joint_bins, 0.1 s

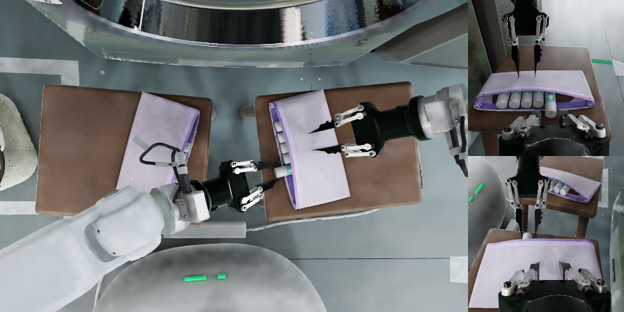R joints 14 38 -72 67 40 18 -67, 459 -196 288, -17 68 -71, 97 25 0, 30. L joints 20 -52 49 -96 -39 17 15, 400 -124 265, 20 -81 -55, -97 -24 0, 26. Camera 452 -2 956, -3 -6 -100, 0 -100 6

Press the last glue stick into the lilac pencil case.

128 128 128 128 128 128 128 79 128 130 128 127 128 127 129 87
